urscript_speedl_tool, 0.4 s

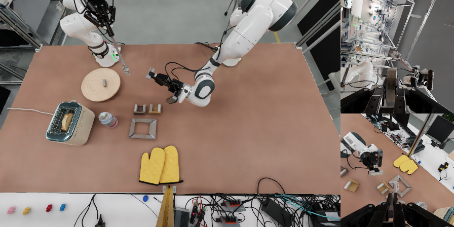R -257 407 517, 32 74 -59, -69 -25 -68, 8. L -107 584 437, -88 -39 26, 31 -90 -32, 17. Camera 931, -1 94 35, 100 1 0

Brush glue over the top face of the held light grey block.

speedl(in_tool([-0.024, 0.089, 0.049, 0.14, -0.15, 0.01]), a=5) # right
rq_move(255) # right
speedl(in_tool([-0.016, -0.047, -0.031, 0.37, 0.21, -0.07]), a=5) # left
rq_move(255) # left
